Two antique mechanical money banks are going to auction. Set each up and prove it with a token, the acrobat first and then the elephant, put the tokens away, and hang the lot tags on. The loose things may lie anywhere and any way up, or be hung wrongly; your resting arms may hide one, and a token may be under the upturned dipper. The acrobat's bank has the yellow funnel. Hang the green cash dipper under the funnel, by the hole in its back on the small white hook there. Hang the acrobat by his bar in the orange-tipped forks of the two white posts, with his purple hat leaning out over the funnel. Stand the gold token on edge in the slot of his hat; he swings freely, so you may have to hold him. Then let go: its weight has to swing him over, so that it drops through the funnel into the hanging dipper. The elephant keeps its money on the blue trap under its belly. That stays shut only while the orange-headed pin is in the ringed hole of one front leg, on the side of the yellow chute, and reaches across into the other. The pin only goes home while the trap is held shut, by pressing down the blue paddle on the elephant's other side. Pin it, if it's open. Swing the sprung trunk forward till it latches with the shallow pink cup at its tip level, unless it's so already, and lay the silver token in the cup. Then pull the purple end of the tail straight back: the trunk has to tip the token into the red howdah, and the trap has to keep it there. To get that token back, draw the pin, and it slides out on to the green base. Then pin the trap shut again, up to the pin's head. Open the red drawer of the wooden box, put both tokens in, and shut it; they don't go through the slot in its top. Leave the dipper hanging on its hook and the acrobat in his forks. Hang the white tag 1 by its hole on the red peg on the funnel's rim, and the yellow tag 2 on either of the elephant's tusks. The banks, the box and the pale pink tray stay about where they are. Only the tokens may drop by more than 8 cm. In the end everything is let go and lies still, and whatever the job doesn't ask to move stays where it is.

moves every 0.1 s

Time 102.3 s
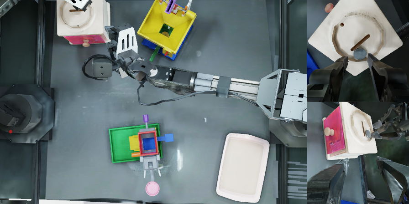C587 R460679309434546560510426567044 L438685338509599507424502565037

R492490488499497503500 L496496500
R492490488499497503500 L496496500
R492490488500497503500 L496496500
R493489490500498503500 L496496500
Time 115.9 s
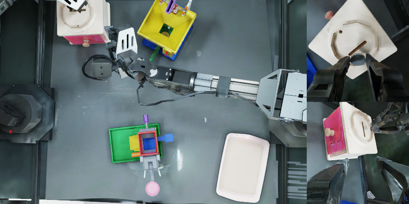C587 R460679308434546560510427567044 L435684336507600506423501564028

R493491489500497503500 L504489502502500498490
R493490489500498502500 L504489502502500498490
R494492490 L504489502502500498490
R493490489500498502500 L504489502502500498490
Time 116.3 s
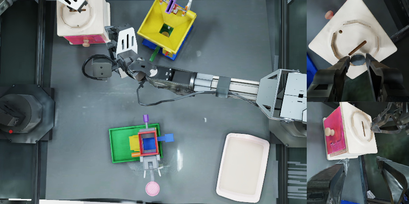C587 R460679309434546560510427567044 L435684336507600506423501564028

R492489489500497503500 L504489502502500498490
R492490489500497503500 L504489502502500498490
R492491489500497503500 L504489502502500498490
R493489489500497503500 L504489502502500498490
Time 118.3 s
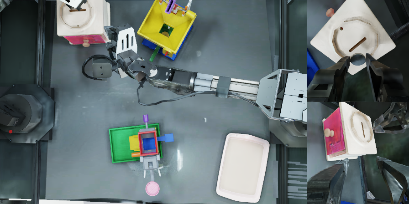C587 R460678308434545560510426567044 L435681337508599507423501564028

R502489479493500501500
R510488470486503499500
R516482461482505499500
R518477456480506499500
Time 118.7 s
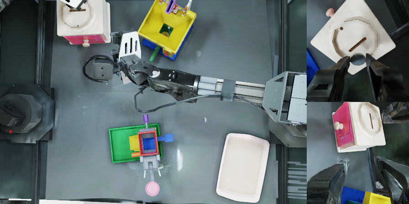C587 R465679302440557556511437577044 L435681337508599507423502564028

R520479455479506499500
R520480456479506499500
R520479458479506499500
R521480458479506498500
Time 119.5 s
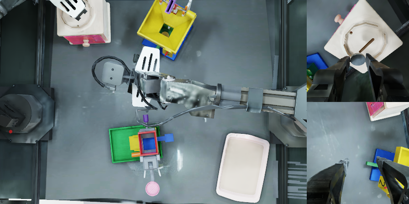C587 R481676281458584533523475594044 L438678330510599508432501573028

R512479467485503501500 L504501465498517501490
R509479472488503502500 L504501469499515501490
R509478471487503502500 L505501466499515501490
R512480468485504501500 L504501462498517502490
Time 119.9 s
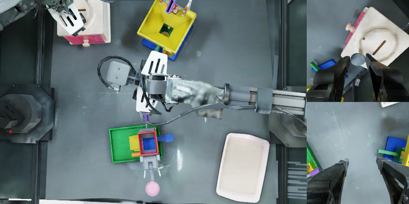C587 R487673274463590521528490595044 L441676319512599507446500584028

R510481471488503501500 L503501467498515502490
R511481471487504501500 L504502465498515502490
R514483468485504500500 L504502462498517502490
R512485472488503500500 L503502468498515502490
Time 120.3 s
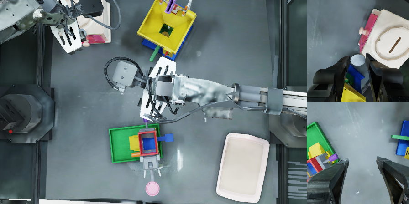C587 R492671266467594508535504594044 L443674308512599505464500593028

R513486473487504500500 L504502466498516502490
R516486470485505499500 L503502463498517502490
R513486475488504500500 L503504468498514502490
R514486474487504500500 L505503467499515502490
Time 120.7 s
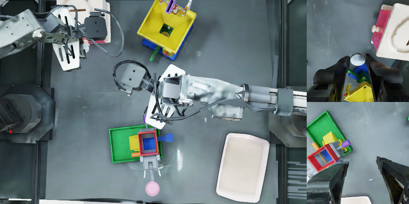C587 R497669258470595495541517590044 L446672297513599503481500598028

R516487472485505499500 L506503464499517503490
R514488476487504500500 L505503469498515503490
R514487476487504499500 L506503467498516503490
R516487473485505499500 L507504466498517503490
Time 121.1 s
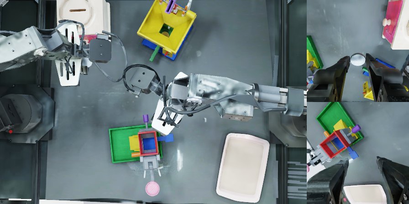C587 R503667250474595481547530583044 L449670286513599500499500600028

R513488477488504499500 L506505470499515502490
R515489476487505499500 L508504468499516502490
R517489473485506499500 L509504466499518503490
R514489478487504500500 L508504471499515503490
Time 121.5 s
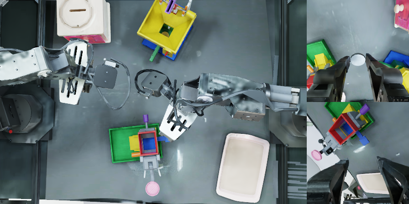C587 R508665242476591467554541573044 L453670275513599498519500598028

R514489476486505499500 L510503470499516502490
R517489473485506498500 L513502468499517502490
R514490477488504499500 L511502473499515502490
R514490476487504499500 L513502470499516502490
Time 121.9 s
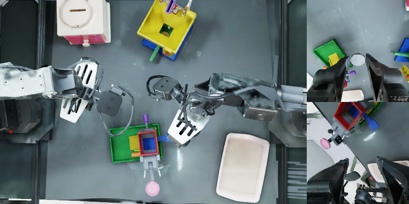C587 R514663235477586455561549563044 L457669264512599495536500593028

R516490475485505498500 L514502469500517502490
R513490478487505499500 L513503473500515502490
R507492486493502501500 L513504470499515502490
R501495493497501502500 L516503469499516502490
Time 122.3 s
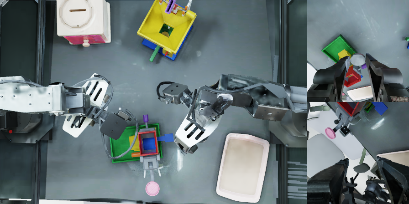C587 R518661230477581446565554553044 L461668256511599494551500586028

R499496496 L514503471499515502490
R498496497 L515504469500516502490
R499496498 L516505467500516502490
R499496498 L515504470500515502490
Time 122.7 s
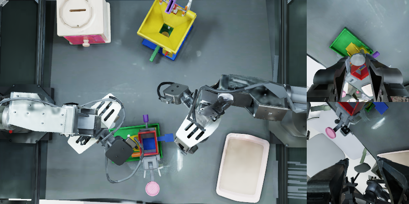C587 R518661230477580445565555553044 L467667243510599491568500574028

R498496498 L517504469500516502490
R498496497 L520504469500517502490
R498496497 L518505472500515502490
R498496497 L518504471499515501490
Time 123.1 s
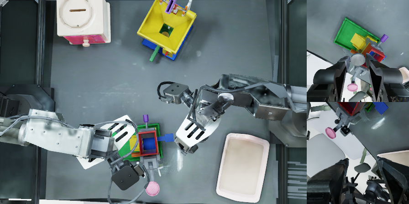C587 R518661230477580445565555552044 L473667233508599490580500560028

R499496496 L521504470499517501490
R499496497 L518505473500515501490
R498496496 L518503471500515502490
R498496496 L520501469500517502490
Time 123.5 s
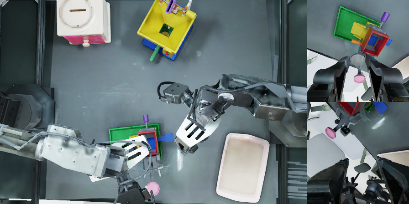C587 R518661230476580445565555552044 L480666223506599488590500544028

R498496497 L518500473500515501490
R498496497 L517500471500515501490
R498496497 L519499469500516501490
R498496497 L517500473500515501490
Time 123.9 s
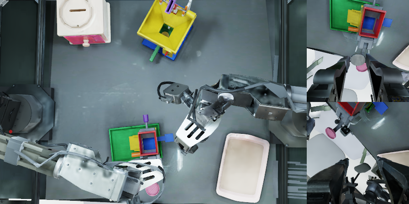C587 R518661230476580445565555552044 L486665213504599488597499526028

R498496497 L517500472500516502490
R498496497 L519500472500516501490
R498496497 L517500473500514501490
R498496497 L513504477500512501490
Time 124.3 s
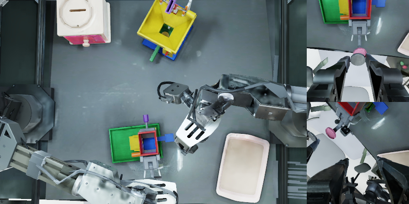C587 R518661230476580445565555552044 L493664204502599488600499509028

R498496497 L511508482500510501490
R499496496 L509510486499508501490
R498496497 L507509489499507501490
R498496497 L504509493500504501490
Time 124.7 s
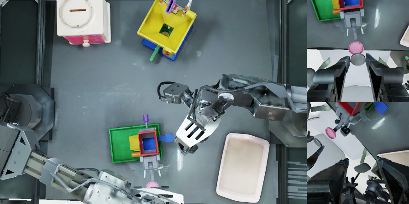C587 R518661230476580445565555552044 L496665199501599487600499501028

R498496497 L501511496
R498496497 L500510499
R498496497 L500512500
R498496497 L499514501
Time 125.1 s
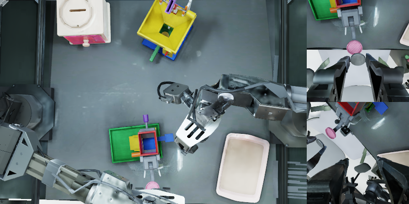C587 R518661230476580445565555552044 L496667198502599487600498500028

R498496497 L499515501
R498496497 L499512501
R498496496 L498510502
R498496496 L498508502
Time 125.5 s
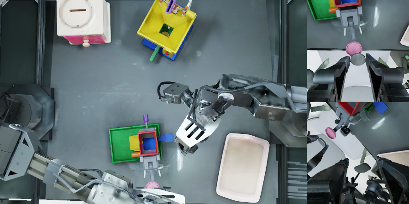C587 R518661230476580445565555552044 L497669198502599487600498500028

R498496496 L498508501
R498496497 L498507501
R499497497 L498507502
R500497497 L498507501
R499497497 L498507502
R499497497 L498507502
R499497497 L498507501
R499497497 L498507501
R499497497 L498507502
R499497497 L498507502
R499497497 L498507501
R499497497 L497511501499501502490
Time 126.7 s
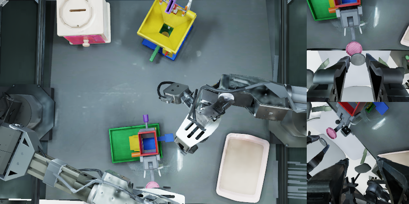C587 R518661230476580445565555552044 L497669198501599487600499500028

R499497497 L496514501497502502490
R500497497 L496514501497502502490
R499498498 L496511503497501502490
L497508505496500501490
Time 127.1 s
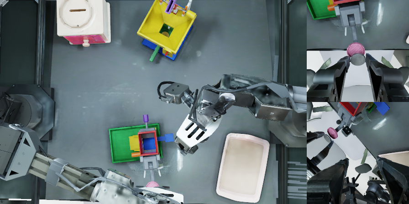C587 R518660230475580445565556552044 L496673197499599484600500497028

L498508506496500500490
L498506506497499500490
L499503506
L499500506
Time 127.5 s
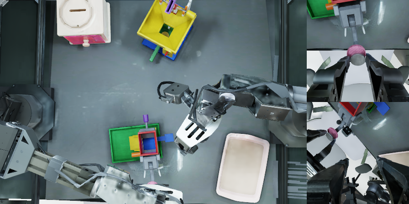C587 R518660230475580445565556552044 L496676197500598481600500497028

L498500505
L499500506
L499499505
L499499505
L499499505
L499499505
L499499505
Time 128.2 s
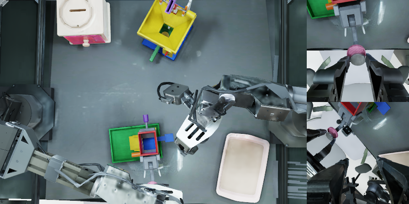C587 R518660229475580445564556552044 L496675197500598481600500498028

L498500505
L499500504
hold
hold
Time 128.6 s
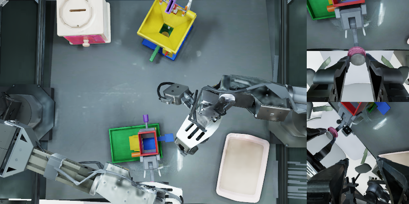C587 R518660229475580445564556552044 L495675198499598481600500498028

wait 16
L499504500
L499506499
L500505500
L500502499
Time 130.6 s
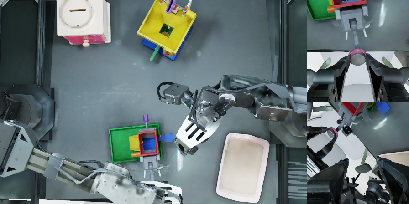C587 R518660229475580445564556552044 L495677198499598481600501498028

hold
hold
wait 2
L500499499499500499514
L500500499499500500514
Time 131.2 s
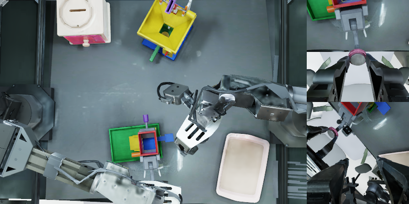C587 R518660229475580445564556552044 L495677198500598480600500498034

L500500499499500500512
hold
hold
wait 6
R492508507501505499494 L500485502
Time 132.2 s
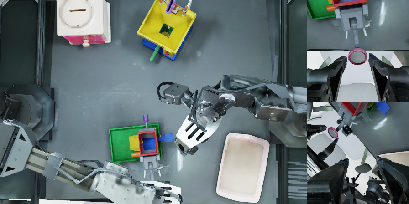C587 R517660229475580445565556552043 L495677198499598480600500498041

R484516513501510498494 L500470504
R484515514501510499500 L501469503
R480516517501513499500 L498470506502502497495
R476519523501516498500 L493471508503505495495
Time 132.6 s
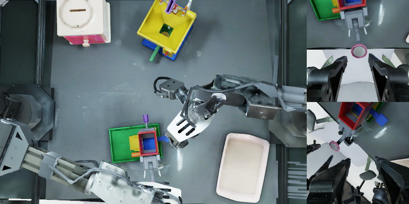C587 R511665233470581450571554545038 L494668200499598481600500496038

R481516521500514498500 L493476507503505496500
R479517522500515498500 L488489508505509494500
R475517524501517498500 L482503510508513493500
R479515521501513499500 L484505507507511494500
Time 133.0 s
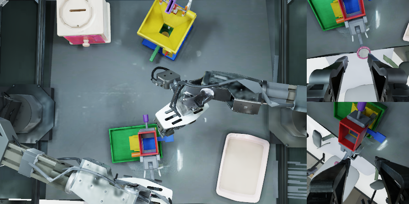C587 R504672239464582456579552532038 L489664205505599487599493485037

R477513522502514499500 L482508505507512494500
R474515525501516499500 L480511508508514493500
R479512521501513499500 L483509506507511494500
R478512523501514499500 L483511507508512494500
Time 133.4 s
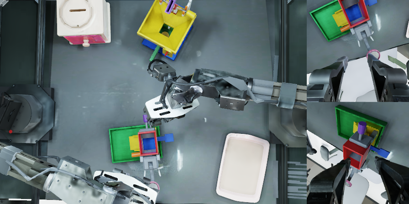C587 R496678245460583462585550520038 L483667208511599494595487471037

R475513524502516499500 L482514509510515493500
R483513519502511500500 L482516509511518492500
R494510512501505501500 L484517508510519492500
R501509507 L488519507510519493500
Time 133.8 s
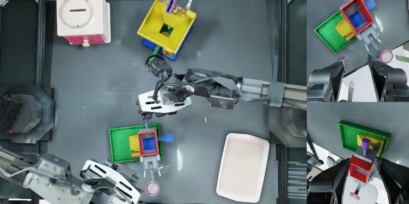C587 R491682249456584468586549512038 L478670212520598501587483453037

R504511506 L490520507511519493500
R504509506 L493521506511519494500
R503505506 L494520505511520494500
R503503506 L495521504510520495500
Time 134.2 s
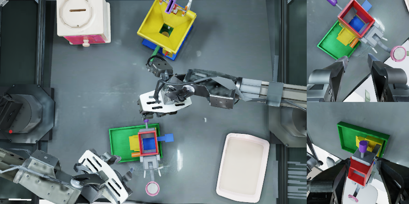C587 R491684249456584468586550511038 L475676215530595507570483430037

R503502505 L497521503510520495500
R503502505 L499521502510520495500
R503502505 L499522501511520495500
R502501505 L499522500511521496500
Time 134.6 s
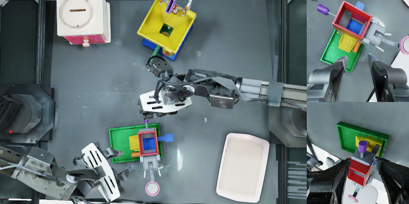C587 R492684249456584468586549511038 L475682217538592509550487414037

R503501505 L500522499511521496500
R503501505 L500521499510520496500
R503501505 L500519498509517497500
R503501505 L500518498507514498500
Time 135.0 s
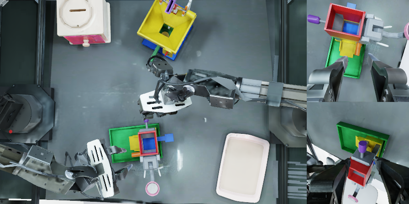C587 R492684249456584468586549511038 L475687218546589509530494405037

R502501505 L500516498507512499500
R502500505 L500516498506511499500
R501499503 L500516499506511499500
R501499502 L500517499506511499500
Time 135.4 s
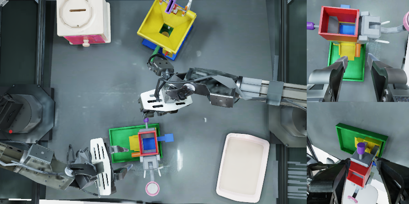C587 R492685250456584468587549510038 L476689218550586507518498402037

R500498502 L500515499505508500500
R501499502 L499513499504505501500
R501499502 L499510499503502502500
R501499502 L499510499503501502500
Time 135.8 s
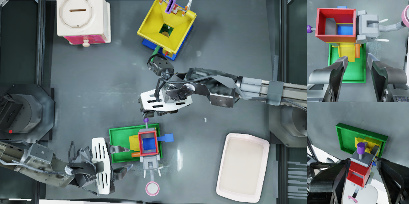C587 R492685250456584468587549510038 L476690218551585507513500401037

R500498502 L498510498503501502500
R500498502 L499509499502501502500
L498509499502501503500
R500498501 L498510499502501503500
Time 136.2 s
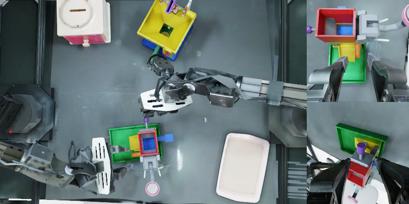C587 R492685250456584468587549510038 L476691218551586507513500401037

R500498501 L498510498502501502500
L499509499
L499509499502501502500
L499509499502501502500
L499509499502500502500
L499509499502500502500
L499508499502501502500
L499509499502500502500
R496507497 L499509499502500502500
R493513495 L499509499502500502500
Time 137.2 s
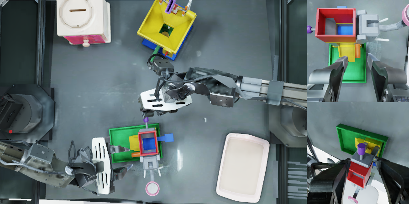C587 R491685250455584469586550510038 L476691218551586507513500401037

R492516494 L498509499502501502500
R493518493 L498509499502501502500
R494517490 L498509499502501502500
R494515490500499499500 L499509499
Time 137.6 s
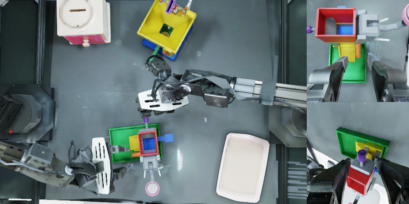C587 R489689250455584469586550509038 L476691218551586507513501401037

R496512491 L499509499
R496511492 L499507499
R495511492 L499507499
R495512492 L499507499
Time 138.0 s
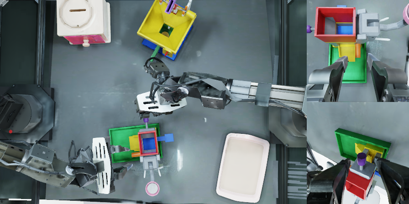C587 R489691249455584470587549509038 L476691218551586507512501401037

R494511492 L499506498
R495509493 L499506499
R495506493 L499506499
R496504494 L499506498
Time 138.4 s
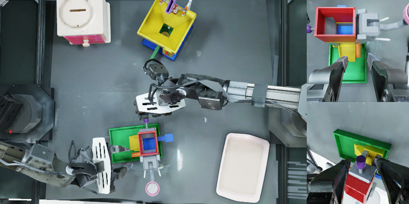C587 R488693249456584470587549509038 L476691218551586507512501401037

R496503494 L499506498
R497503494 L499506499
R497503494 L499506499
R497503494 L499506499
R497503494 L499506498
R497503494 L499506499
R497503494 L499504499
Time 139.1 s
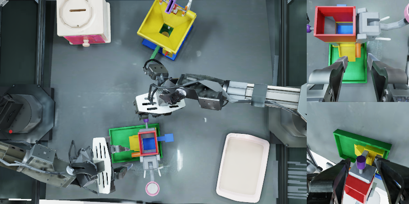C587 R488693249456584470587549509038 L476692218551586508512502401037

R497503494 L499504499
R497503494 L499504499
R498502496 L499504499
R498501498 L499504498
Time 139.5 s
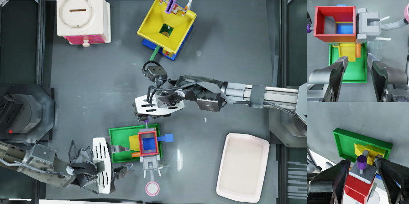C587 R487694247456584469587549510038 L476692218551586508512502401037

L499504499
L499503498
L499503498
L499502498
L499502499
L499502499
L499502499
L499502499
L499502499
L499502499
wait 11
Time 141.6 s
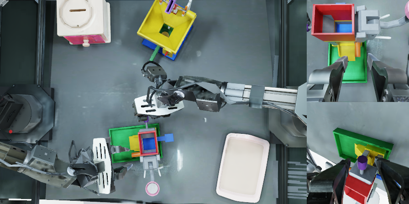C587 R487694247456584469587549510038 L476693217550586508512502401037

R500500500500500500462
R500500500500500500462
R500500500500500500476
R500500500500500500485
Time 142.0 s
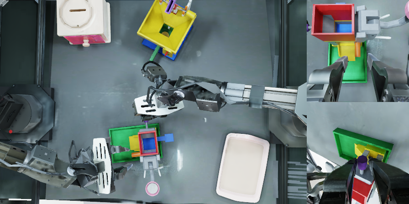C587 R487694247456584469587549510016 L476693217550586508512502401037

R500500500500501500485
R500500500500501500485
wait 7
R500500503
R500500506
R500500506
R499500507
R498499509
R499500509
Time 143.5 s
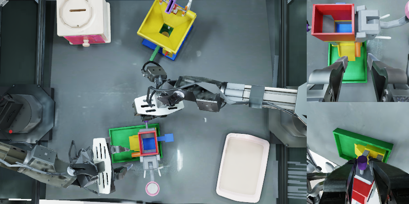C587 R487694247456584469587549510016 L476693217550586508512502401037

R499500508
R499500509
R499500508
R499500508
R499500508
R499500508
R499500508
R499500508
R499499509
R499500507
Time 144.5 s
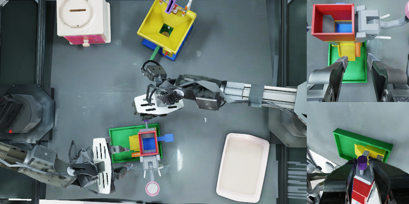C587 R487694248456584469587549510016 L476693217550586508512502401037

R500500505
R499499505
R499499505
R499499505
R500500504
R499500504
R499500504
R499500504
R499500504
R499500503
